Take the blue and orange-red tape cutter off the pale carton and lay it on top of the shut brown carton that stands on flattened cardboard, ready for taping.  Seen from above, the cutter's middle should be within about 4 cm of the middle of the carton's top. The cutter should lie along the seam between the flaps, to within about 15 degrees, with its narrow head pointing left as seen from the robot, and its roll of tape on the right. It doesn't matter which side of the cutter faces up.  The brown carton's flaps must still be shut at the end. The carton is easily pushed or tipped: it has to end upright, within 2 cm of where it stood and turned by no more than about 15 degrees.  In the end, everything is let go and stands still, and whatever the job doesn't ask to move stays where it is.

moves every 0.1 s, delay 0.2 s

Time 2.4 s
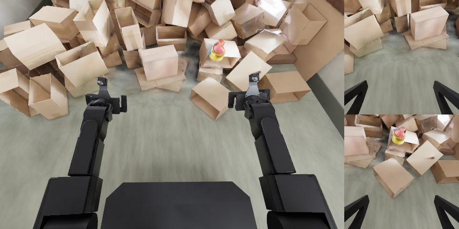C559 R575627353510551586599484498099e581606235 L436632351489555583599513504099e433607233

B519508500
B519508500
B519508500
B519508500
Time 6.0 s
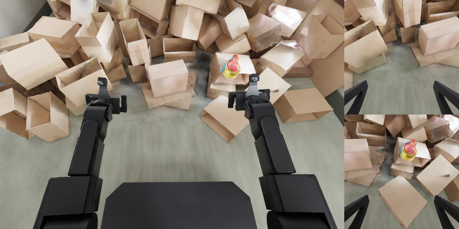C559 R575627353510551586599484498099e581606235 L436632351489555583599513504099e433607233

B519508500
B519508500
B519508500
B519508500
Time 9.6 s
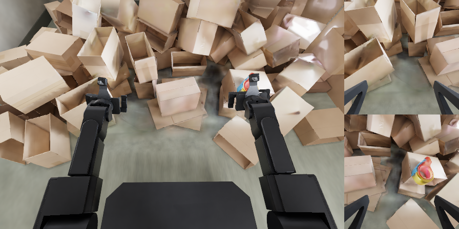C559 R575627353510551586599484498099e581606235 L436632351489555583599513504099e433607233

B519508500
B519508500
B519508500
B519507500
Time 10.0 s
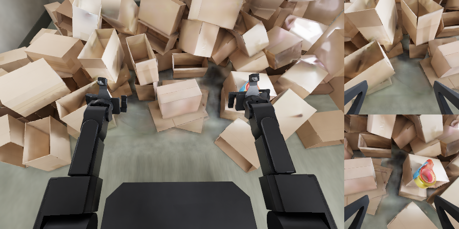C559 R575627353510551586599484498099e581606235 L436632351489555583599513504099e433607233

B519507500
B519508500
B519508500
B519508500
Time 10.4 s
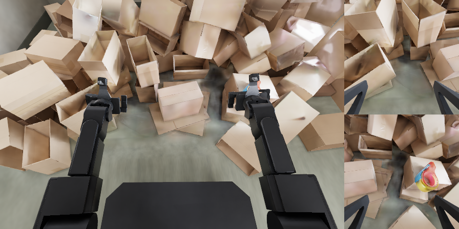C559 R575627353510551586599484498099e581606235 L436632351489555583599513504099e433607233

B519508500
B519508500
B519508500
B519508500
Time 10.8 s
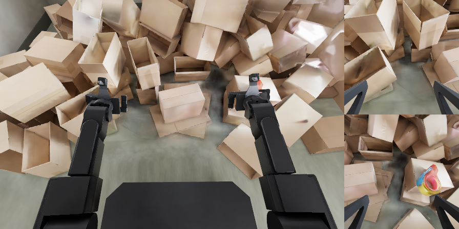C559 R575627353510551586599484498099e581606235 L436632351489555583599513504099e433607233

B519508500
B519508500
B519508500
B519508500
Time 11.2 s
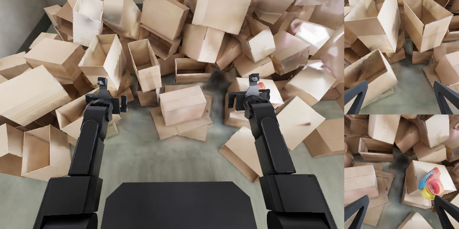C559 R575627353510551586599484498099e581606235 L436632351489555583599513504099e433607233

B519508500
B519508500
B519508500
B519508500
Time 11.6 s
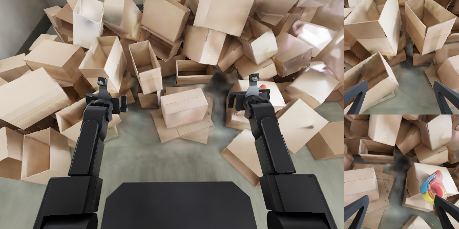C559 R575627353510551586599484498099e581606235 L436632351489555583599513504099e433607233

B519508500
B519508500
B519508500
B519508500
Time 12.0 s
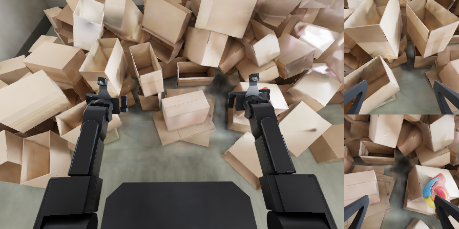C559 R575627353510551586599484498099e581606235 L436632351489555583599513504099e433607233

B519508500
B519508500
B519508500
B519508500
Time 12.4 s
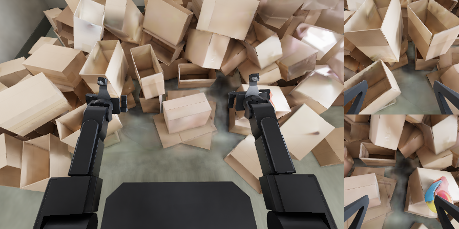C559 R575627353510551586599484498099e581606235 L436632351489555583599513504099e433607233

B519508500
B519508500
B519508500
B519508500
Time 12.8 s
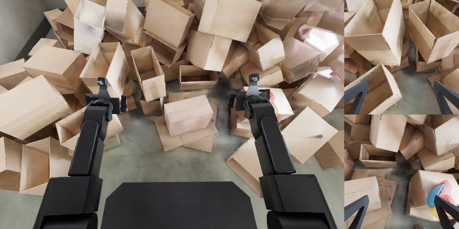C559 R575627353510551586599484498099e581606235 L436632351489555583599513504099e433607233

B519508500
B519508500
B519508500
B519508500
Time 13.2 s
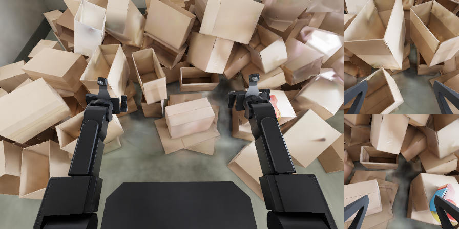C559 R575627353510551586599484498099e581606235 L436632351489555583599513504099e433607233

B519508500
B519508500
B519508500
B519508500
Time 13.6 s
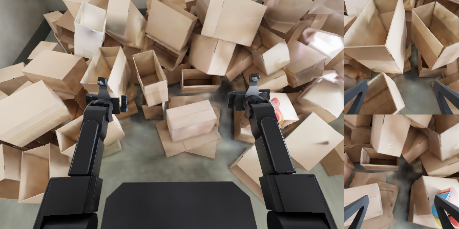C559 R575627353510551586599484498099e581606235 L436632351489555583599513504099e433607233

B519508500
B519508500
B519508500
B519508500
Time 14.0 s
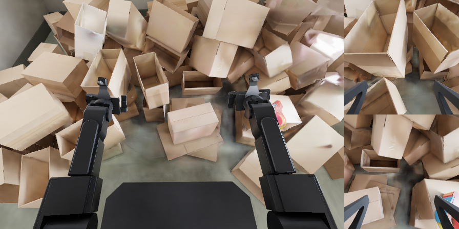C559 R575627353510551586599484498099e581606235 L436632351489555583599513504099e433607233

B519508500
B519508500
B519508500
B514506500
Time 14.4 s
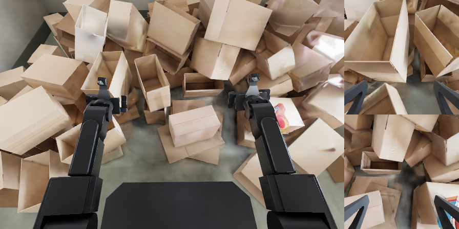C559 R575627353510551586599484498099e581606235 L436632351489555583599513504099e433607233

B509504500
B505503500
hold
hold
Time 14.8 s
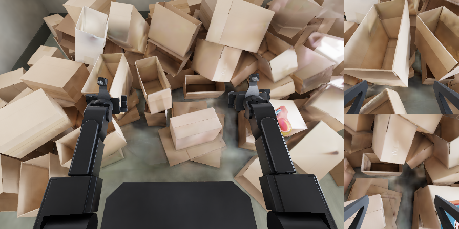C559 R575627353510551586599484498099e581606235 L436632351489555583599513504099e433607233

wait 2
Re500503500 Le500503500
Re501506500 Le499506500
Re501509500 Le499509500
Re501512500 Le499512500
Re501513500 Le499513500
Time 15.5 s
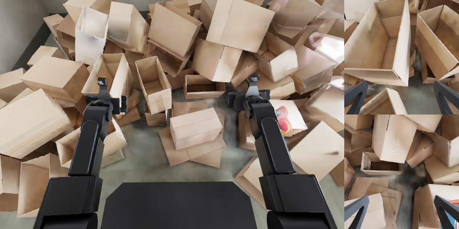C559 R575628353510552585599484498099e581607235 L436632350489556582599513504099e433607233

R501502501e501513500 Le498513500
R501502501e502513500 Le498513500
R502501501e502513501 Le498513501
R502501501e502513501 Le498513501
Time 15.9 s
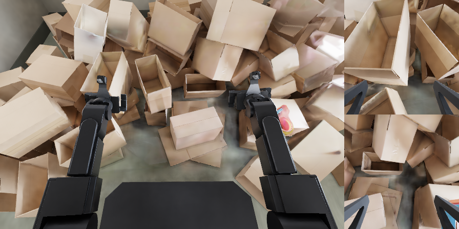C559 R575625353510552585599484498099e581606235 L436629350489556582599513504099e433607233

R503501501e503513501 Le499513501
R503501501e503512502 Le498513501
R502501501e502513502 Le498513502
Re501513502 Le498513502
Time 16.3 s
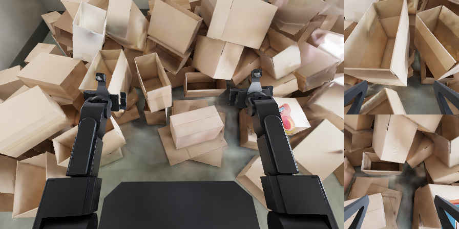C559 R575622353510552585599484498099e581606235 L437626350490556582599513504099e433607234

Re501513502 L498500502e498513502
R500502500e501513502 Le498513502
R500503500e501513502 L499502500e498513501
R500503500e501513502 L499503499e499513501
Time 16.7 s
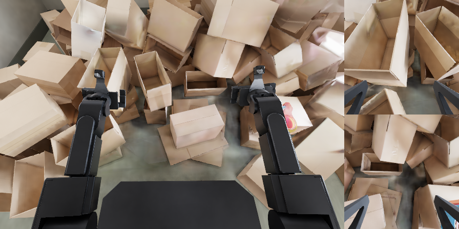C559 R575619353510551585599484497099e582606236 L437623351490556583599513503099e433607234

R500503500e501513502 L499503500e499513501
R500503500e501513502 L499503500e499513502
R500502500e501513502 L499502500e499513502
R500503500e501513502 L500502500e499513502
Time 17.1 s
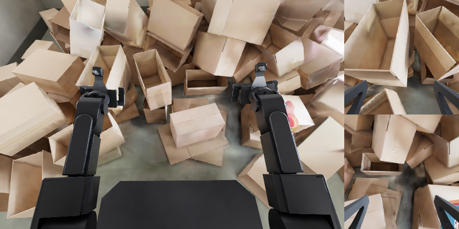C559 R575615353510551585599484497099e582606236 L437620351490555583599513503099e433606234

R500503500e501513502 L500503500e499513502
R500503500e501513502 L500503500e499513502
R500503500e501513502 L500504500e499513502
R500503500e501513503 L500503500e499513502
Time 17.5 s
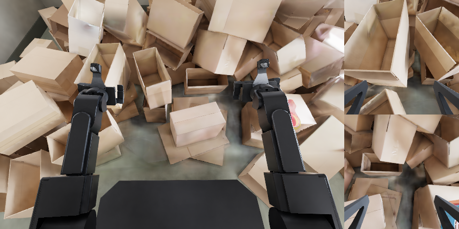C559 R575612353510551585599484497099e582606237 L437616351490555583599513504099e432606235

R500503500e501513502 L500503500e499513502
R500503500e501513502 L500503500e499513502
R500503500e501513503 L500503500e499513502
R500503500e502513503 L500503500e499513502
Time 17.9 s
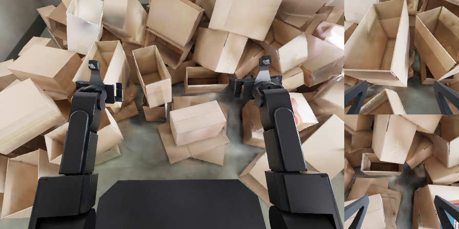C559 R575609353510551585599484497099e583606238 L437613351490555583599513504099e432606236

R500504500e502513503 L500503500e499513502
R499503500e501513503 L500503500e499513502
R499503500e501513503 L500503500e499513503
R500503500e501513503 L500503500e499513503
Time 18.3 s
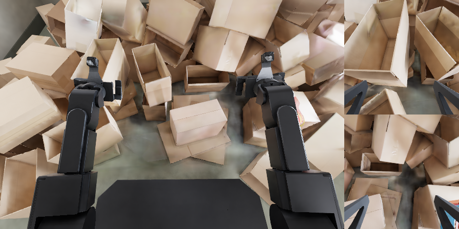C559 R575606353511551585599484497099e583605238 L437610351490555583599513504099e432606236

R500503500e501513503 L500503499e499513503
R501504500e501513503 L500503500e499513503
R500503500e501513503 L500503500e499513503
R501503500e501512503 L500504500e499513503
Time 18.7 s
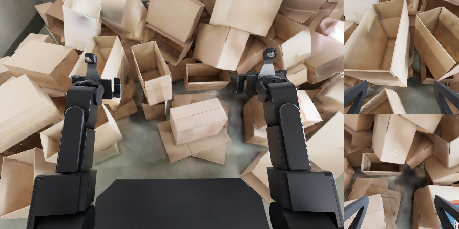C559 R575603353510551585599484498099e583605239 L437607351490555583599513504099e431606237

R500503500e501513503 L500504500e499513503
R500504499e501511503 L500503500e499511503
R500503500e501509502 L499502500e499509502
R500503499e501507502 L500502499e499507502
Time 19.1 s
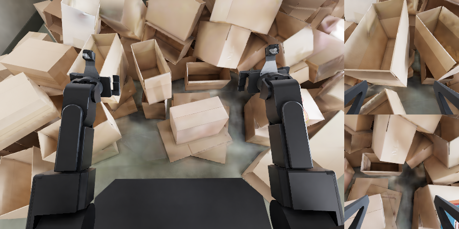C559 R575601353510551585599484497099e583605240 L437605351490555583599513504099e431605238

Re501507502 Le499507502
Re501506503 Le500506502
Re501506503 Le500507503
Re501507503 Le499507503
